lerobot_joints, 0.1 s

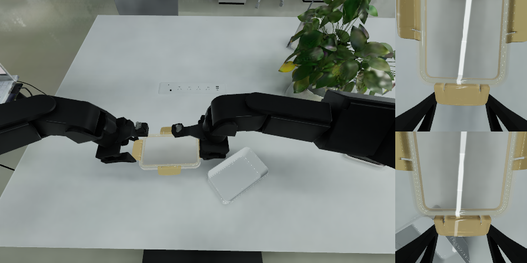R joints -51 23 84 -100 -52 16 75, 430 3 124, -1 20 -98, 100 5 0, 62. L joints 44 -58 -74 105 47 -38 -50, 420 212 127, 2 -33 -94, -100 -4 -1, 62. Torso joints 40. Base. Camera 221 27 593, 49 0 -87, 1 -100 0
{"right_j1.pos": -50.8, "right_j2.pos": 22.6, "right_j3.pos": 83.5, "right_j4.pos": -99.7, "right_j5.pos": -52.1, "right_j6.pos": 16.5, "right_j7.pos": 75.4, "right_grip.pos": 62, "left_j1.pos": 44.1, "left_j2.pos": -57.8, "left_j3.pos": -73.9, "left_j4.pos": 105.0, "left_j5.pos": 47.0, "left_j6.pos": -37.5, "left_j7.pos": -49.8, "left_grip.pos": 62, "t1.pos": 39.7, "forward.pos": 0.0, "left.pos": 0.0, "turn_left.pos": 0.0}

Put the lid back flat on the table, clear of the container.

{"right_j1.pos": -50.6, "right_j2.pos": 19.9, "right_j3.pos": 84.3, "right_j4.pos": -98.9, "right_j5.pos": -52.1, "right_j6.pos": 11.9, "right_j7.pos": 75.5, "right_grip.pos": 51, "left_j1.pos": 46.1, "left_j2.pos": -58.5, "left_j3.pos": -73.9, "left_j4.pos": 100.8, "left_j5.pos": 45.7, "left_j6.pos": -44.5, "left_j7.pos": -46.3, "left_grip.pos": 52, "t1.pos": 39.7, "forward.pos": 0.0, "left.pos": 0.0, "turn_left.pos": 0.1}
